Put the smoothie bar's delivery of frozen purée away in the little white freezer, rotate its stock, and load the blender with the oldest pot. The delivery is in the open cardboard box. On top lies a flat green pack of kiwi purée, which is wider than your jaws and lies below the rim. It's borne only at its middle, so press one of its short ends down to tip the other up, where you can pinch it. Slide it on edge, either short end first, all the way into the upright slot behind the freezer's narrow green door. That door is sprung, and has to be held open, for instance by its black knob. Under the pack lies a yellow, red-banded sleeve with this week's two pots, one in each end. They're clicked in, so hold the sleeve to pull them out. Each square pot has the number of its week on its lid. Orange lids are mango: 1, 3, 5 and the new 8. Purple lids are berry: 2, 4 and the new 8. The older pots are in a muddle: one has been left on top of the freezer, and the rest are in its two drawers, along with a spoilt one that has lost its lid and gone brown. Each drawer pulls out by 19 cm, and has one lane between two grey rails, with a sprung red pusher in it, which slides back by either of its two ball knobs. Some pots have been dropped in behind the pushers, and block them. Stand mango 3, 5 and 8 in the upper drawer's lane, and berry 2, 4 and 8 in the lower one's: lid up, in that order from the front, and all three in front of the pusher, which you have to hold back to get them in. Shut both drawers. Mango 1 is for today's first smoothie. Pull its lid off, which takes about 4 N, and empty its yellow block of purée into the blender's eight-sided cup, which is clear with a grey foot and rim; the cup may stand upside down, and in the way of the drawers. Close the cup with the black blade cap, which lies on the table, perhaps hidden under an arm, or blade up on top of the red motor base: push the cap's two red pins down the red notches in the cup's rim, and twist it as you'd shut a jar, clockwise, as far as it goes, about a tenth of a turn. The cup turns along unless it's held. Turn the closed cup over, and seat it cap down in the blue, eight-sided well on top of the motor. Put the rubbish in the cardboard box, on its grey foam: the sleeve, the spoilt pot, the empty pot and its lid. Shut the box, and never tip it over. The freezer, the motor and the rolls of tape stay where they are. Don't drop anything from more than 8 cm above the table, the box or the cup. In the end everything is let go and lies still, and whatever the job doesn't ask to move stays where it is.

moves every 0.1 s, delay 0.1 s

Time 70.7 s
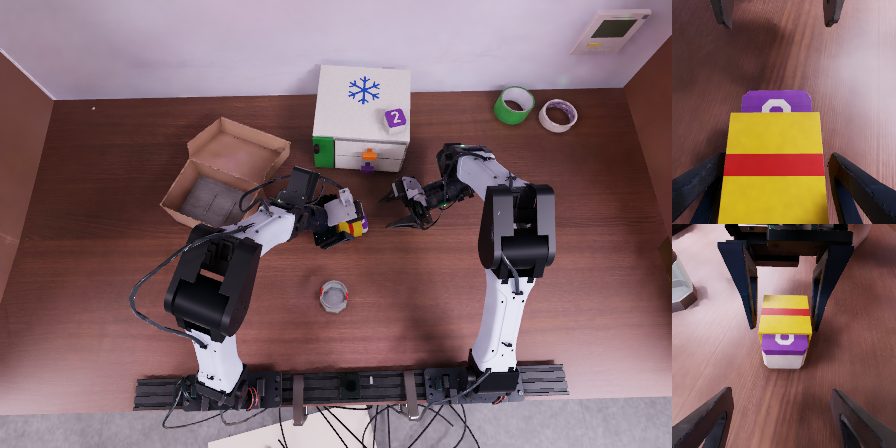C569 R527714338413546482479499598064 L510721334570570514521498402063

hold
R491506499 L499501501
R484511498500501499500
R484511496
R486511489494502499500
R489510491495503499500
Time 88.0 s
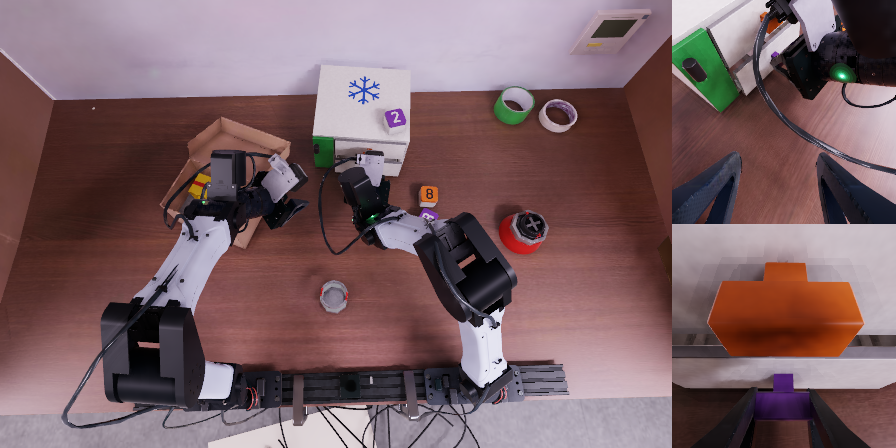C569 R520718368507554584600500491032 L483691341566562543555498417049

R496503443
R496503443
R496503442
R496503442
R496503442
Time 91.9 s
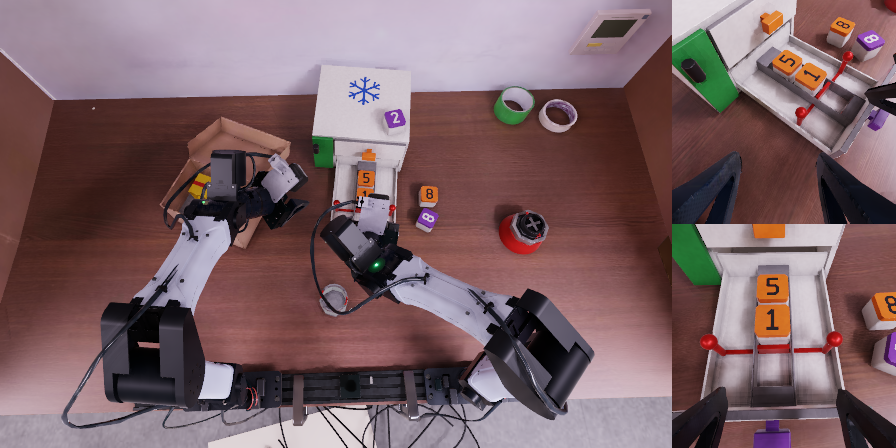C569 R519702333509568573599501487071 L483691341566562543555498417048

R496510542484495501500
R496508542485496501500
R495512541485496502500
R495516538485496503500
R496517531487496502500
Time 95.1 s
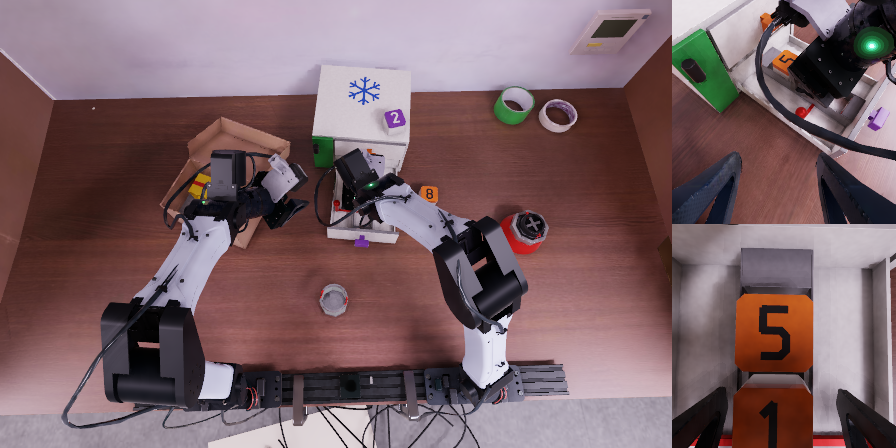C569 R520720354505588546600499491071 L483691341566562543555498417048

R494490495503500501500
R494488498503500502500
R495487498503500502500
R494487498503500502500
R494487498503500502500
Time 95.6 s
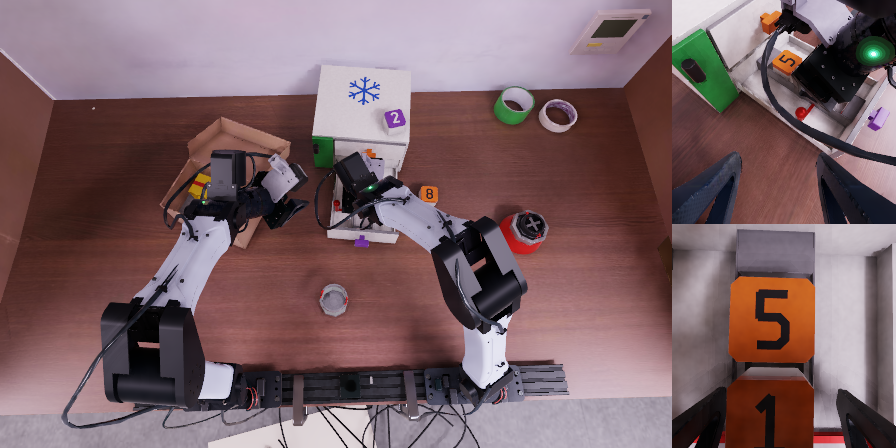C569 R520721353505589546600498492071 L483691341566562543555498417048

R495486499503500502500
R496487501503501502500
R499491501
R500497501
hold
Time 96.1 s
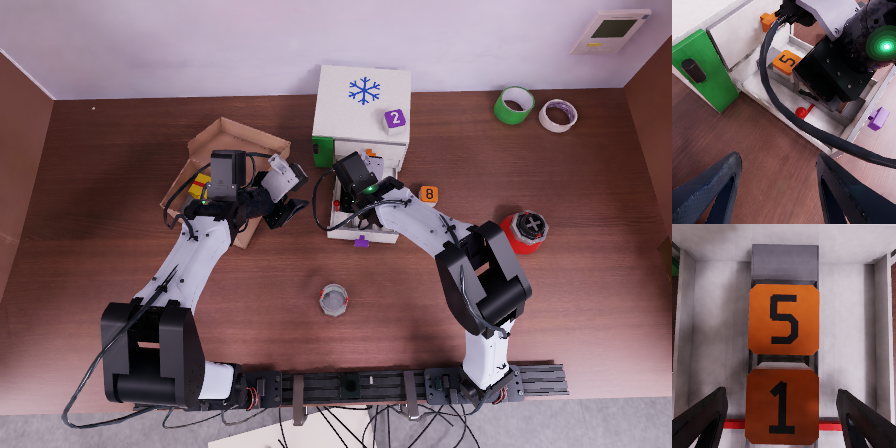C569 R519718352503588548600501492071 L483691341566562543555498417048

hold
hold
R500500500500500499460
R500500500500500499460
R500500500500500499470
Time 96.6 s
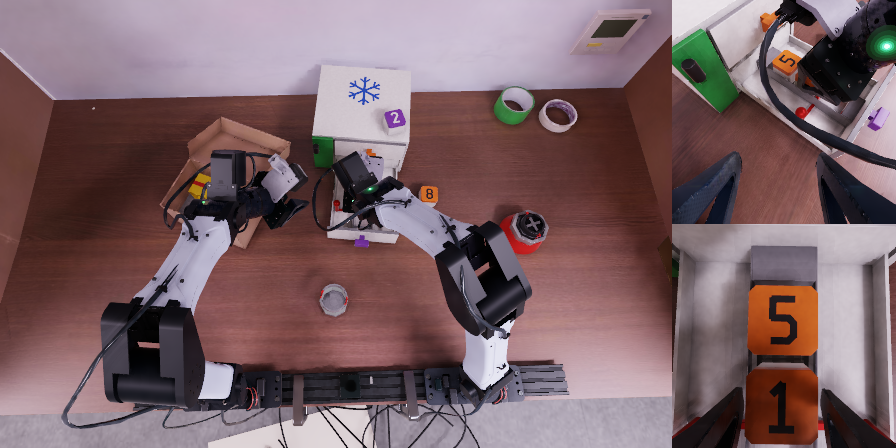C569 R519718352504588548600501491045 L483691341566562543555498417048

R501500500500500500481
R501500500500500500481
R501501500500500500481
R498481504502500501490
R495462508503500502490
R502448506504497502490
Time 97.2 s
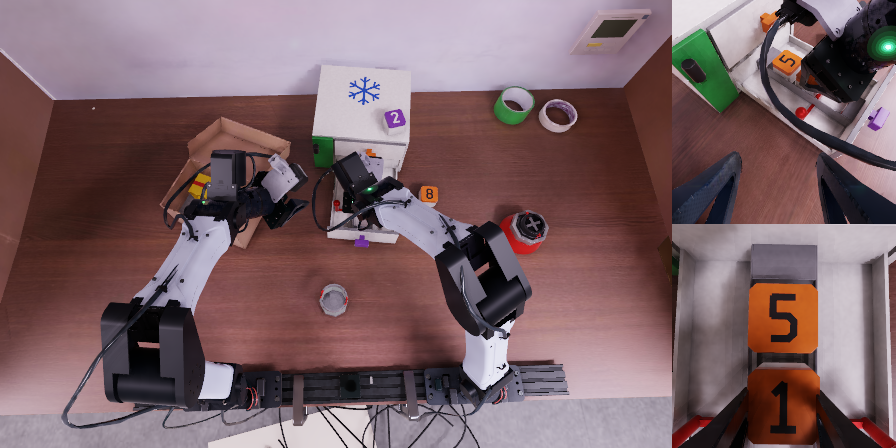C569 R519717352504588547600500492040 L483691341566562543555498417048

R510439506506496503490
R521450498505490503490
R529467493504485502490
R535485486500482500490
R535498480498480499490
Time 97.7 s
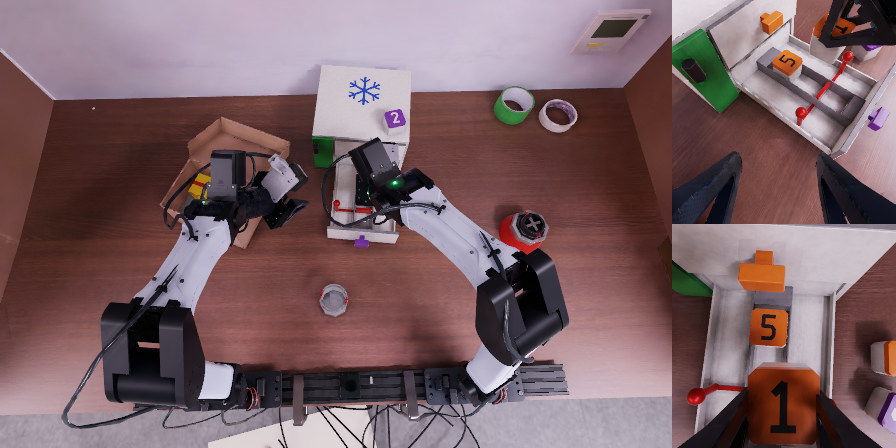C569 R525699349499585552600502499040 L483691341566562543555498417048

R533501479498478499490
R532500478498477499490
R531501479499476500490
R530504479499475500490
R530507478499475500490
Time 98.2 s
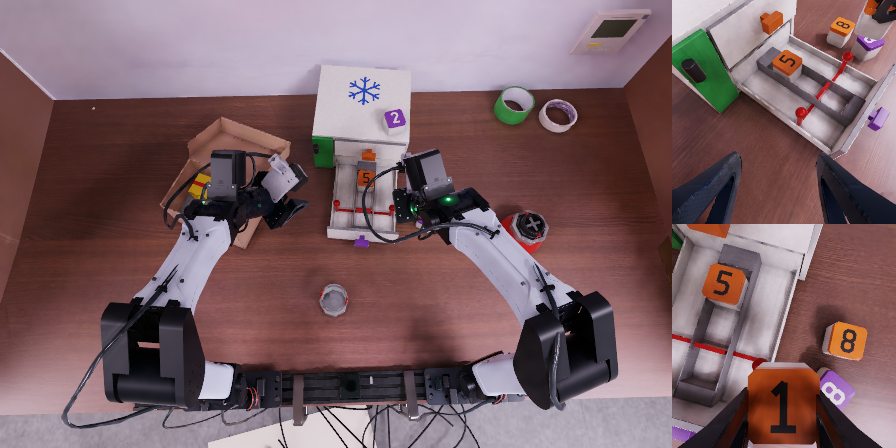C569 R542699341491587549598499519040 L483691341566562543555498417048

R528511478499475501490
R526514479500475501490
R526516479500475502490
R515511485500479502490
R514511485501479502490
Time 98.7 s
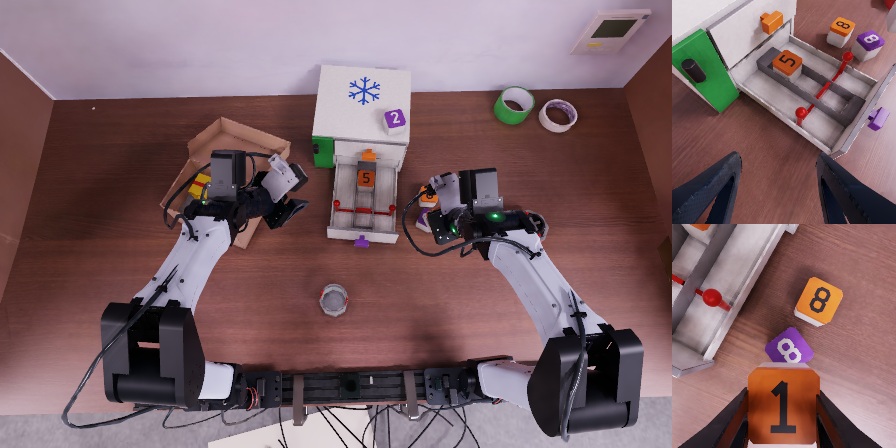C569 R557704332483588543592498540040 L483691341566562543555498417048

R517514483501479503490
R524519478500478503490
R516514483501481503490
R510515486501481503490
R507517488501483503490
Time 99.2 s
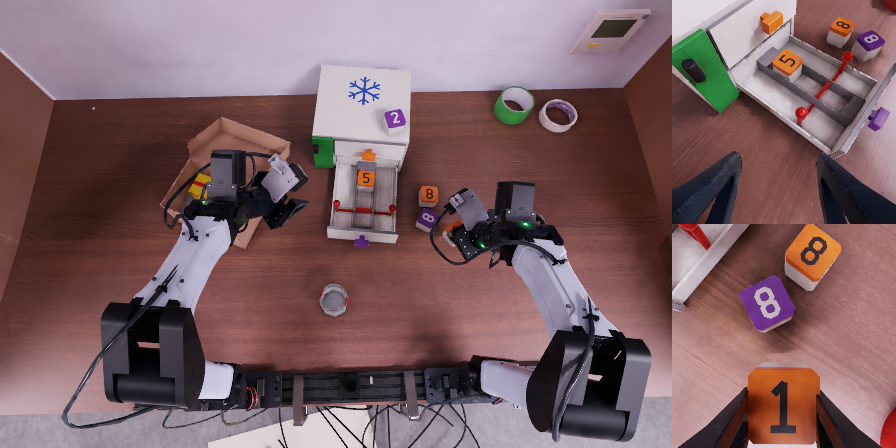C569 R568709326476589539583498556040 L483691341566562543555498417048

R508520487500486504490
R505520489499488504490
R500520493499490504490
R497518497500493505490
R495518497499495505490
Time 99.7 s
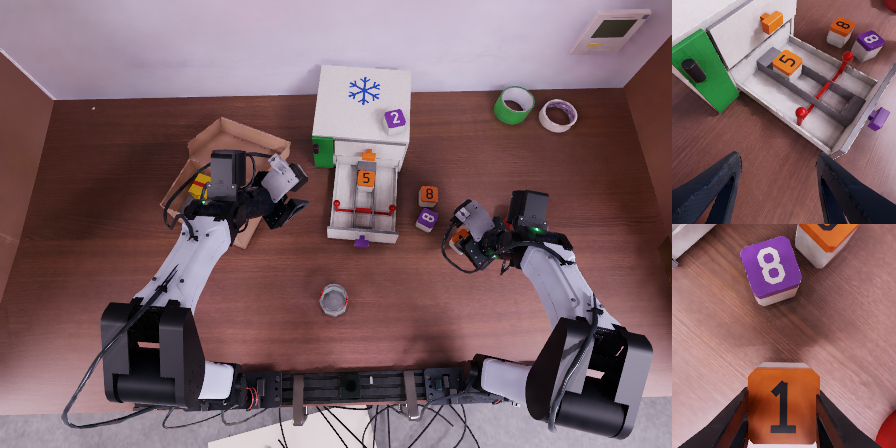C569 R572714323473589537576496565040 L483691341566562543555498417048

R495517496498496505490
R495516496498497505490
R495516496499498505490
R496516496498498505490
R495514495498498506490
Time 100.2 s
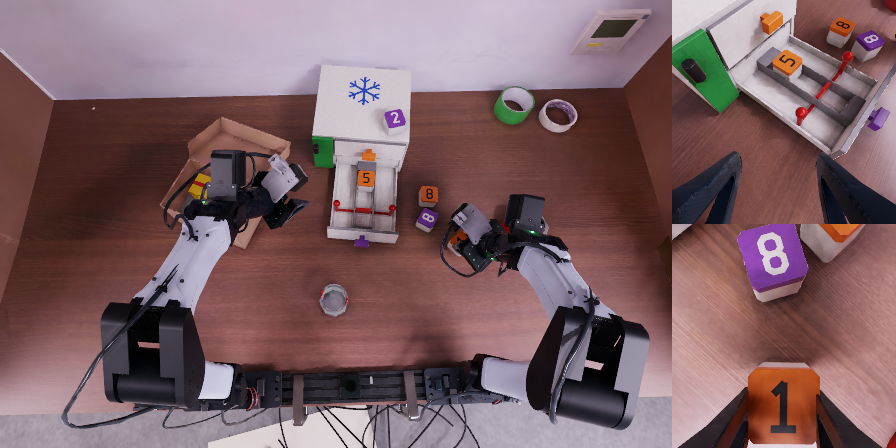C569 R572718323472589537574495567040 L483691341566562543555498417048

R495511496498498506490
R495508496498498505490
R496507497498498505490
R496507497498498505490
R496507497499498505490
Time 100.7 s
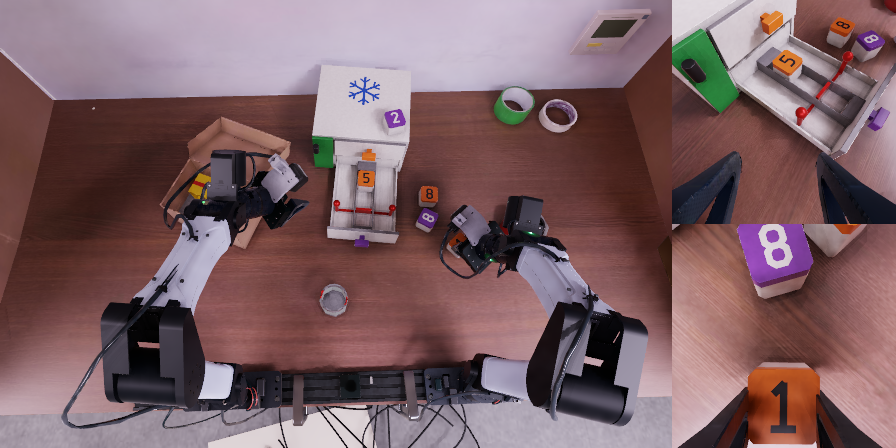C569 R572720322471589536574497567040 L483691341566562543555498417048

R496505498499499504490
R497503499500499503490
R498501499
hold
hold
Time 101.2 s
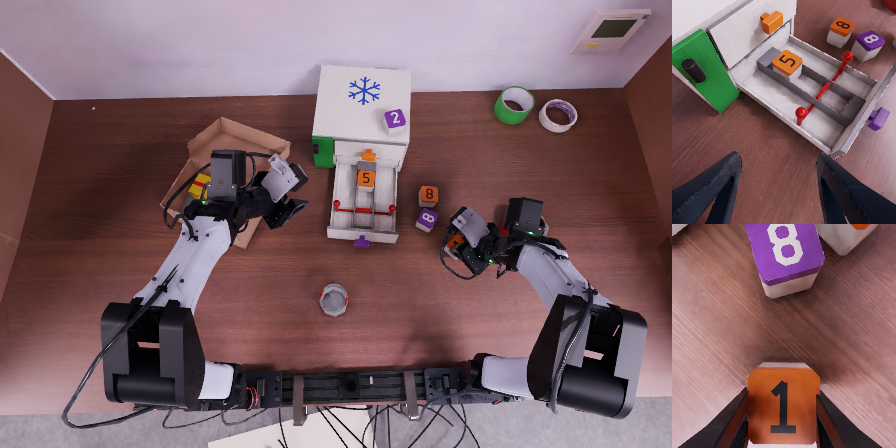C569 R571721322467588535573500568040 L483691341566562543555498417048

hold
hold
hold
R500500500500500500521
R500500501500500500521
R500500501500500500515
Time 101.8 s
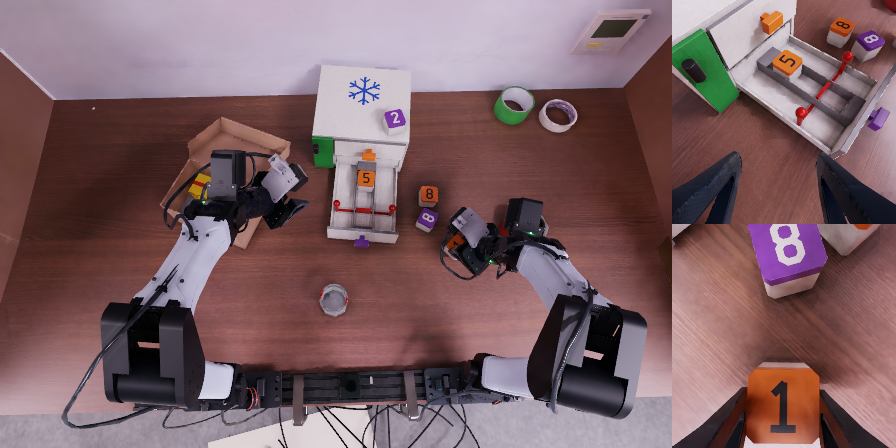C569 R571721322467588535573500568051 L483691341566562543555498417048

hold
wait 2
R502483507503500499500
R504466513506500498500
R495455519508504498500
R486448526510507498500
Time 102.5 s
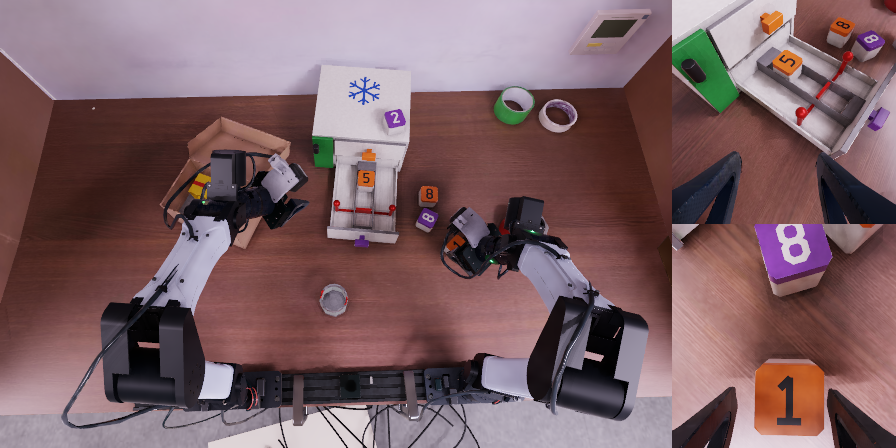C569 R571718322467588534573501568059 L483691341566562543555498417048

R475460526507512499506
R469473526504517500506
R471481526502520501500
R472481527502523501500
R472482530503524501500
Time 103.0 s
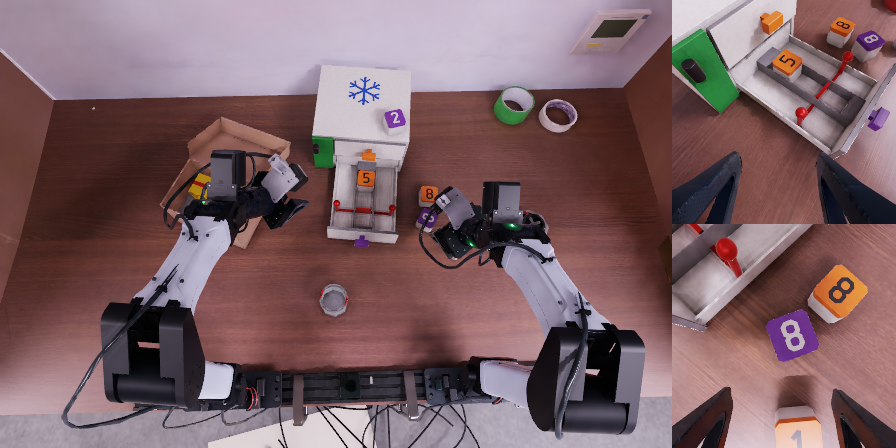C569 R559708330471585543579497561065 L483691341566562543555498417048

R474485528502523501500
R474489528502524501507
R472489530503525501507
R474489529503524501500
R474491529503525501500
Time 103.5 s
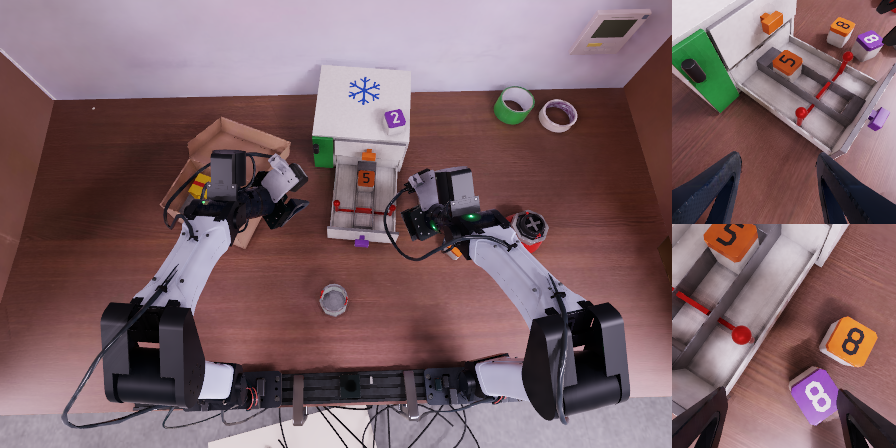C569 R545706339479585549590498543071 L483691341566562543555498417048

R472491530504525501500
R472491529505523501500
R472492529505524501500
R471493530506524501500
R472494528506523501500
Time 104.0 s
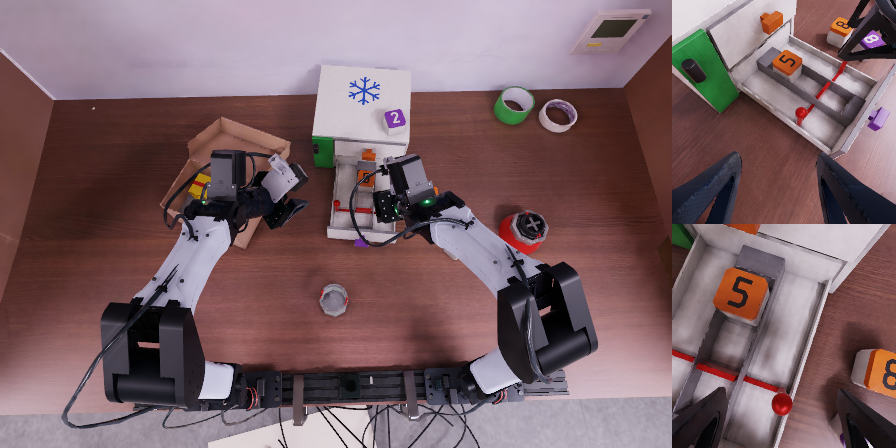C569 R532707348489584553598499521071 L483691341566562543555498417048

R473498527505523501500
R476499527505522501500
R482498522505518501500
R489501519505514500500
R493503518505511499500
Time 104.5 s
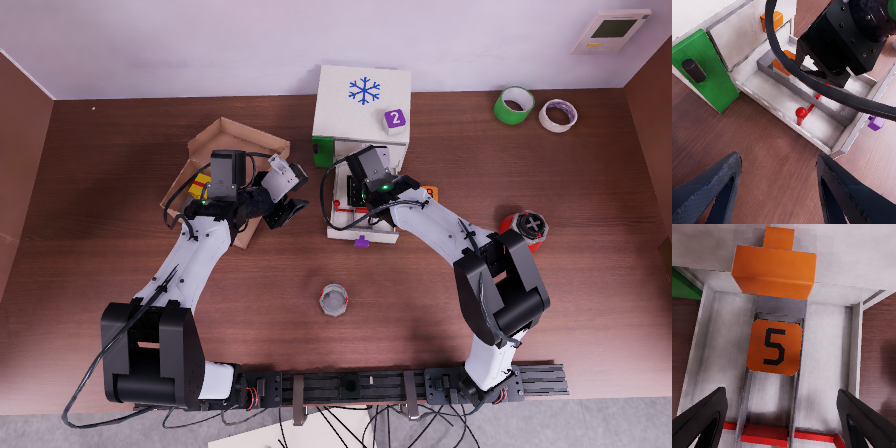C569 R521711356499583555600501500071 L483691341566562543555498417048

R493504518504509499500
R494500513504506499500
R495497512505504499500
R496496512505503499500
R497498512504503499500
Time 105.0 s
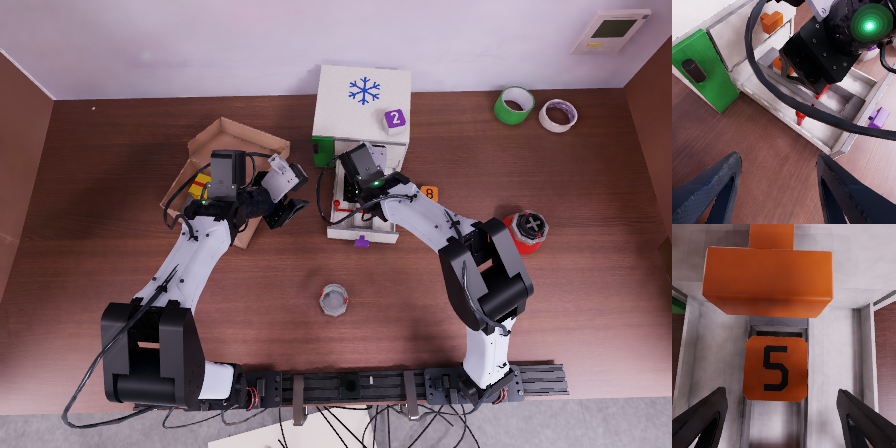C569 R520715360503583555600501494071 L483691341566562543555498417048

R498500512504503499500
R499499513505503499500
R500498513504503499500
R502498512504503499500
R501496511504503499500
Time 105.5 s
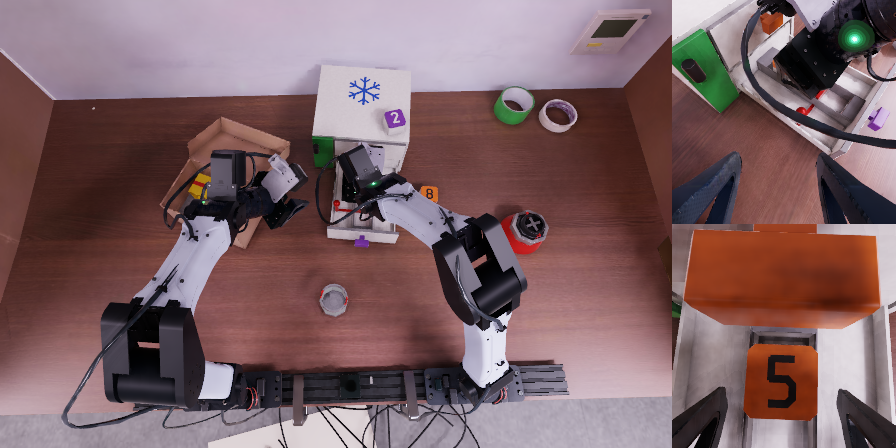C569 R520718361503583555600501494071 L483691341566562543555498417048

R500494510504502499500
R501494509503502498500
R501494509503502498500
R501493509503503499500
R501492508503503499500
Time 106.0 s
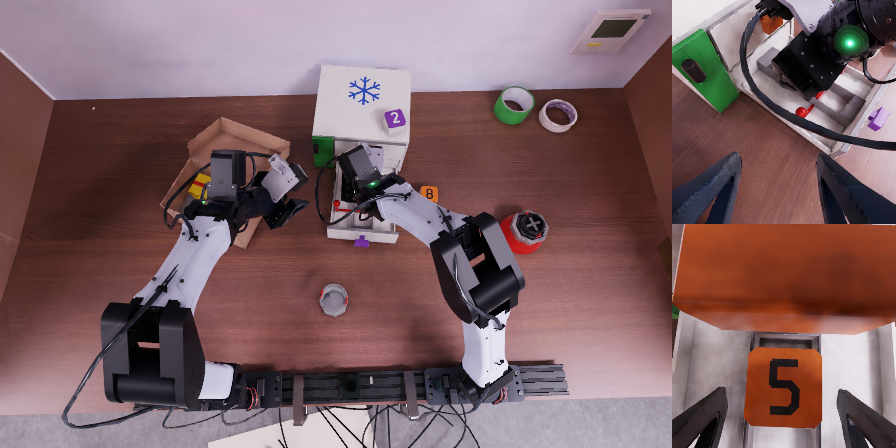C569 R519719362502583556600501494071 L483691341566562543555498417048

R502493506503502498500
R503497504502502498500
R502499501
hold
hold
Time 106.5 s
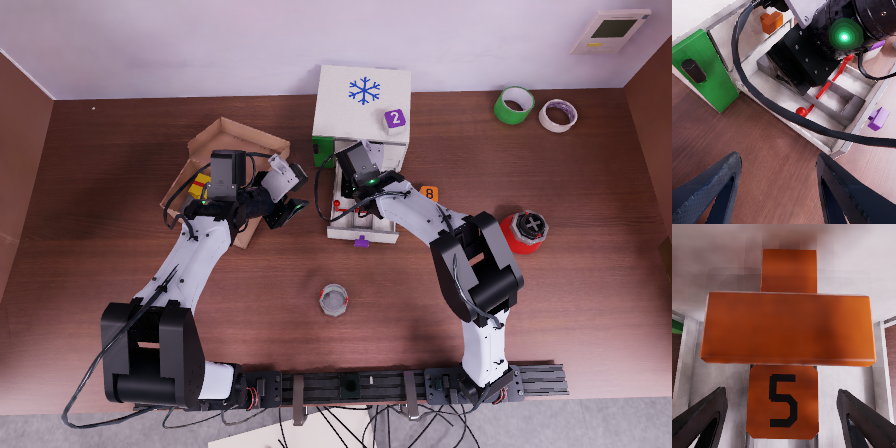C569 R520717364505581558600500492071 L483691341566562543555498417048

hold
hold
hold
R499500500500500501460
R499500500500500501460
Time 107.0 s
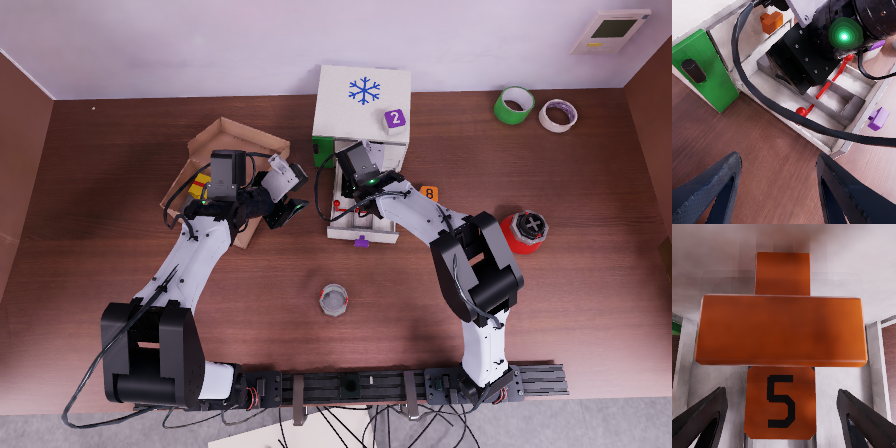C569 R520717364505581558600500491061 L483691341566562543555498417048

R500501500500500500469
R500501500500500500481
R500501500500500500481
R500500500500500500481
R496483495501499501490
R491466489502498502490
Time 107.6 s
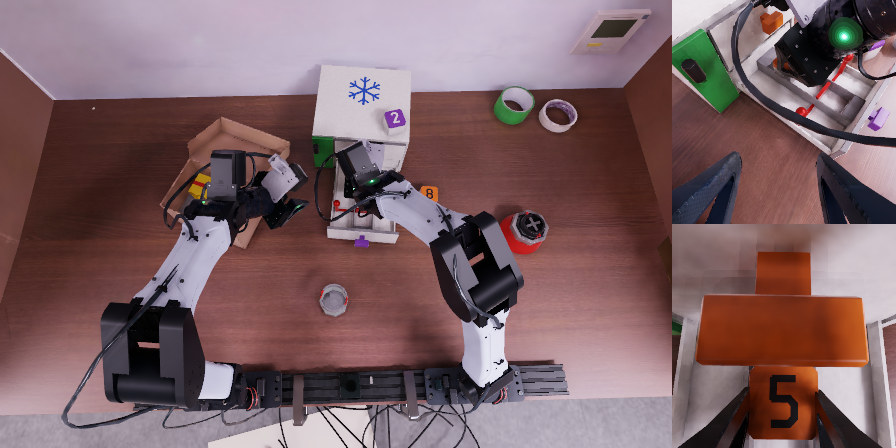C569 R520717364505581558600500491040 L483691341566562543555498417048

R495451483503498502490
R496436480505499502490
R509437480507500503490
R519447478507501503490
R524464474504501502490
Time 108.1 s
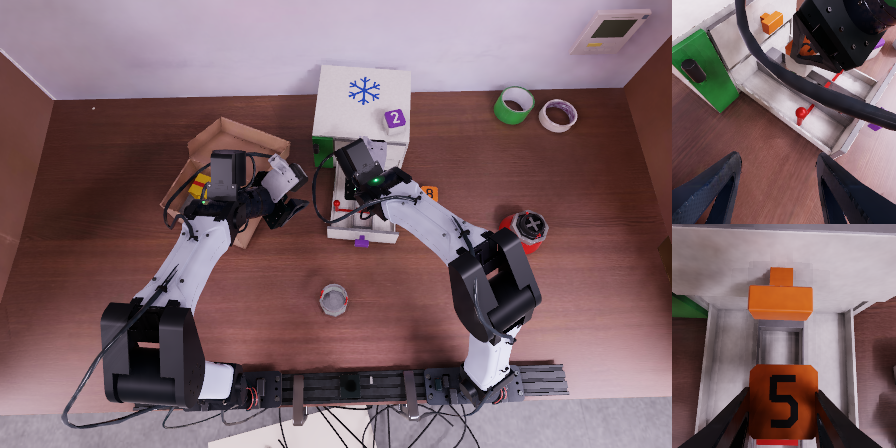C569 R520704357504582557600500493040 L483691341566562543555498417048

R531481468
R534490467
R536492467
R533490468
R531490468502498500490
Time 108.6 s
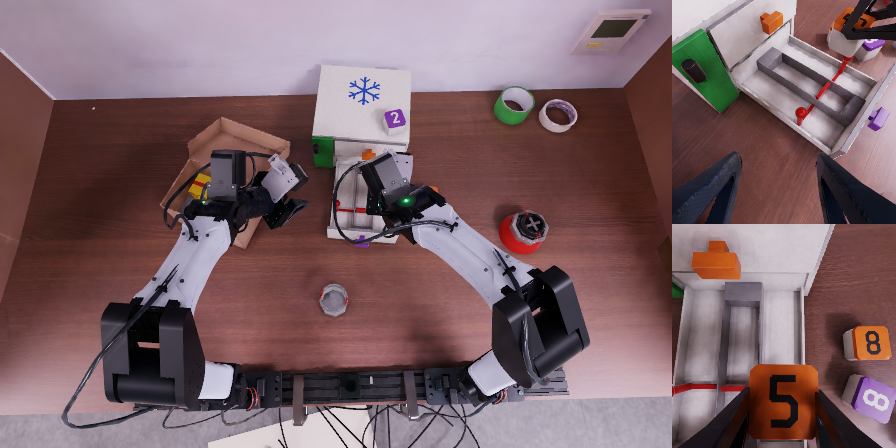C569 R532699345506582557600500490040 L483691341566562543555498417048

R530492467
R530499468
R530506468
R526509471
R522517474500497500490
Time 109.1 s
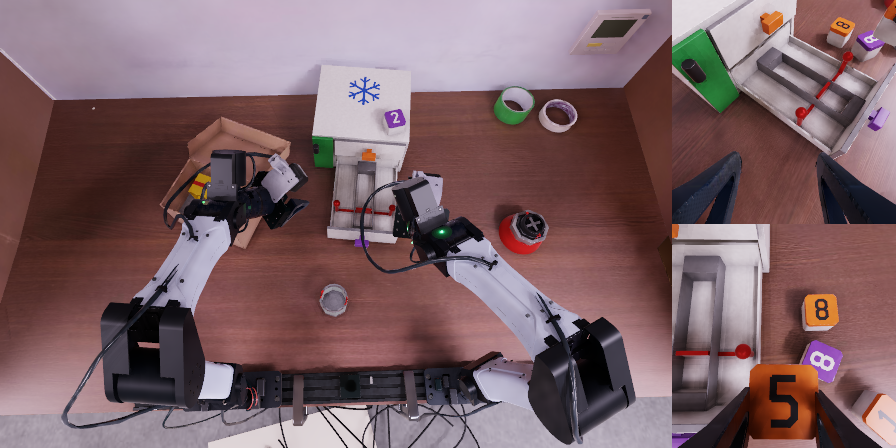C569 R545700333507581558599499489040 L483691341566562543555498417048

R519524476500497501490
R518528477499497500490
R515529479499497500490
R510524485500497501490
R507521487500497501490
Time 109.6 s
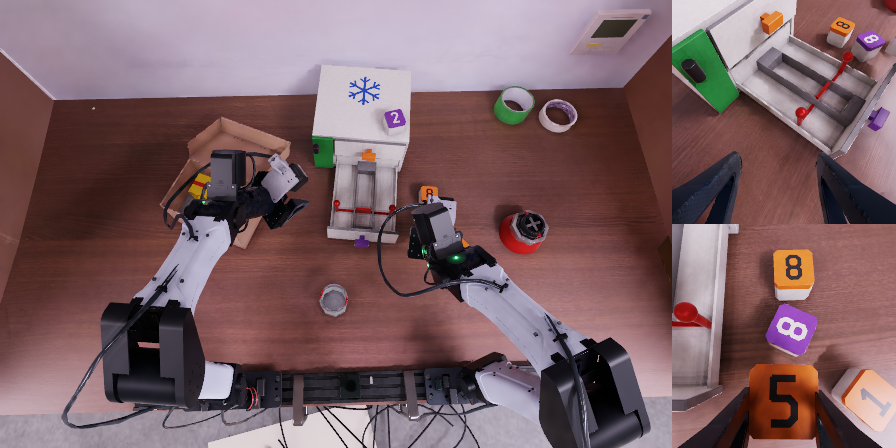C569 R553710326507581557599499489040 L483691341566562543555498417048

R505516489500497501490
R503515491500497500490
R502514493
R501514493
R501516492
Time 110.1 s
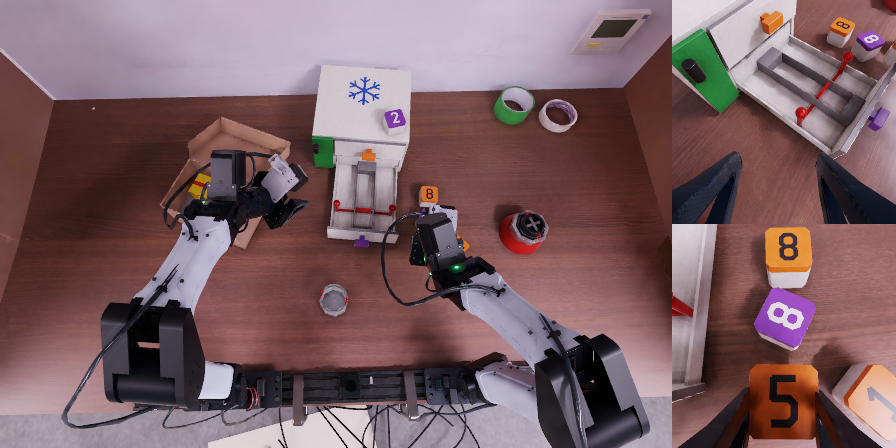C569 R554715325506580559599500490040 L483691341566562543555498417048

R502516492
R502515492
R502514492
R501511492
R501508493
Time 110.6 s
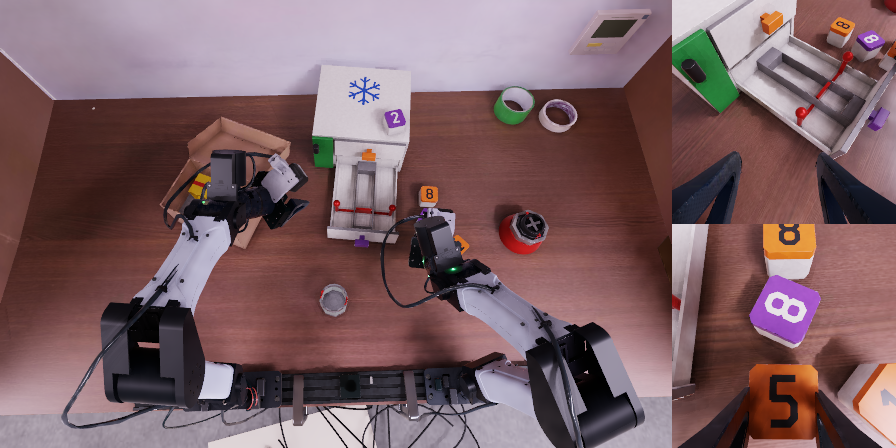C569 R554719324506581559599500490040 L483691341566562543555498417048

R501506493
R501506493
R501506493
R501506493
R501504495
R500501497
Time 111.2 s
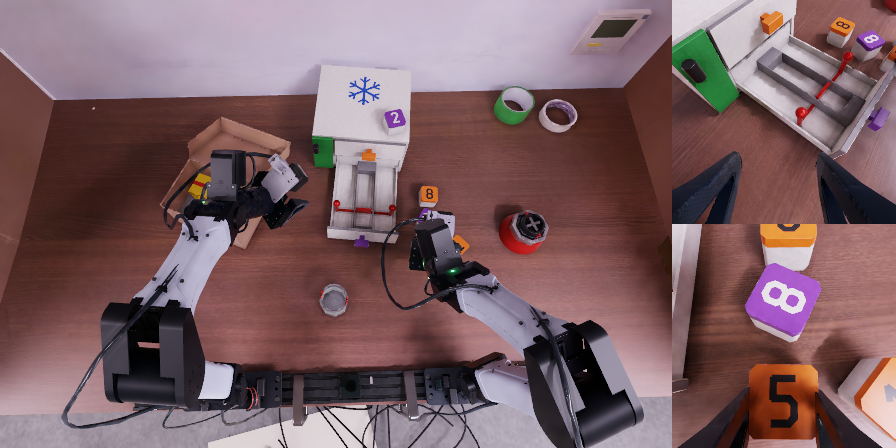C569 R554720323506581558600499490040 L483691341566562543555498417048

R500502496
R500501497
R500501497
R500501498
R500501498
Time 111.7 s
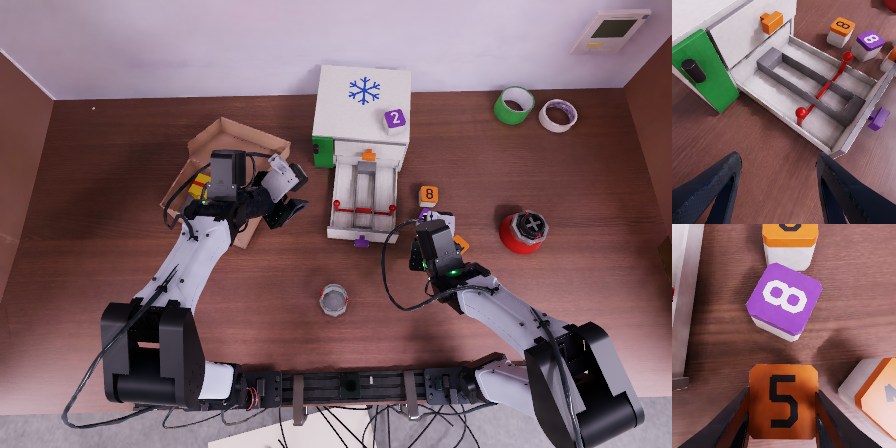C569 R554720323506581559600499491040 L483691341566562543555498417048

R501501498
hold
hold
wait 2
R500501499500500500521
R500501500500500500521
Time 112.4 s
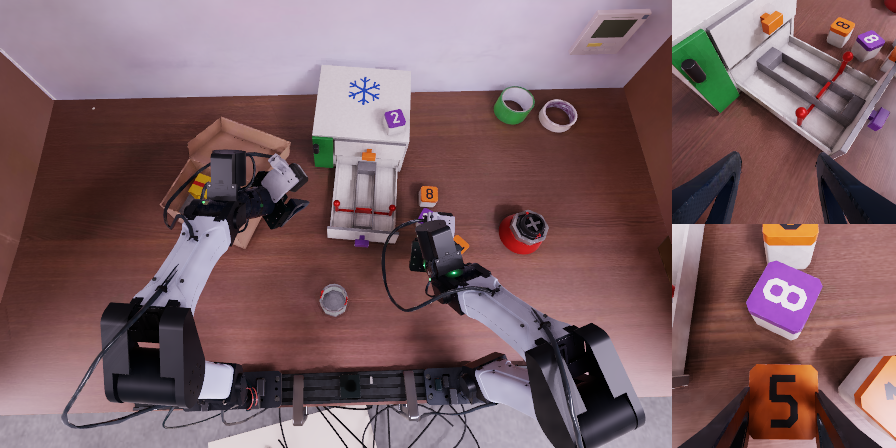C569 R554720323505581558600500492042 L483691341566562543555498417048

R500500500500500500515
R499496504
R499496505
R499496505
R497478511505500502500
R494461516508500503500
R486449525511500503500
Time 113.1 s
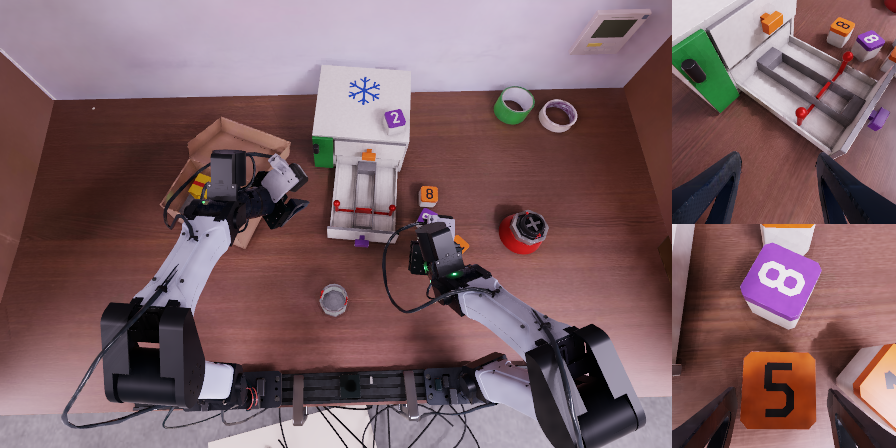C569 R555720321506582556600499492059 L483691341566562543555498417048

R478446531512500503500
R473461533511500501500
R469473534511501500500
R469483535510502499500
R470486535509503499506
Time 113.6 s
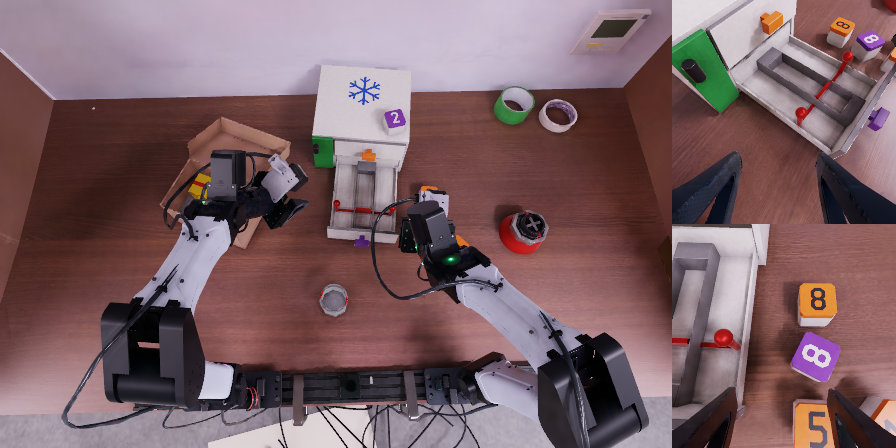C569 R546706332502575566600502495059 L483691341566562543555498417048

R470484536510504499506
R469483537511504500500
R468483537511503500500
R469484536511503499500
R468484536511503499500
